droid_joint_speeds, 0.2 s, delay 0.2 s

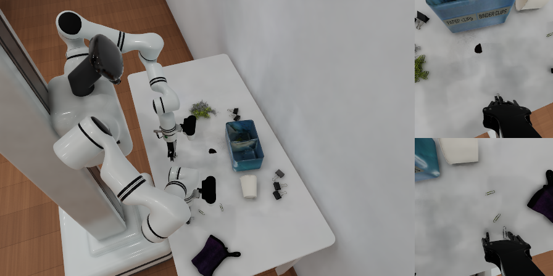R joints 26 73 -154 -102 52 55 82, 197 -272 16, 2 5 -100, -29 -95 -5, 62. L joints -80 -117 157 71 -69 -69 -69, 215 -17 44, 0 0 -100, -40 -92 0, 6. Camera 129 -678 1088, 20 54 -82, 94 -34 0

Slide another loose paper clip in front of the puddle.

[0.00, 0.00, 0.00, 0.00, 0.00, 0.00, 0.00, 0.00, 0.03, 0.04, 0.01, 0.03, 0.01, 0.02, 0.00, 1.00]
